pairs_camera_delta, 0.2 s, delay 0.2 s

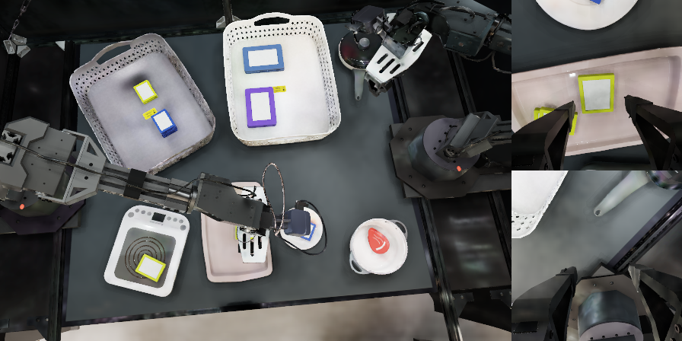R 279 -189 770, 2 29 96, 72 -67 19, 52. L -18 133 793, 0 27 96, 2 96 -27, 52. Camera 833, -1 -28 -96

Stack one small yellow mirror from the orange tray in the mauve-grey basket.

R: position x=+0 y=+0 z=+0 grip=+1 | L: position x=-4 y=+3 z=+18 rotation rx=-0.1 ry=-0.8 rz=+0.8 grip=+1
